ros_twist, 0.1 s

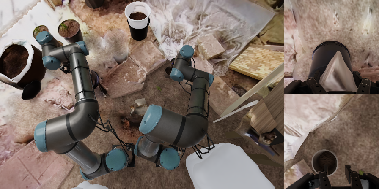R 574 -210 69, 5 11 -99, -100 6 -4, 43. L 564 433 160, -9 -18 -98, 68 -73 7, 77. Camera 80 -3 1160, 29 1 -96, -1 -100 -1

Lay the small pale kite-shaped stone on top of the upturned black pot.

right_twist: {linear: {x: 0.000, y: 0.000, z: 0.000}, angular: {x: 0.00, y: 0.00, z: 0.00}}
right_gripper: {position: 0.044}
left_twist: {linear: {x: 0.000, y: 0.000, z: 0.000}, angular: {x: -0.04, y: 0.04, z: -0.01}}
left_gripper: {position: 0.088}
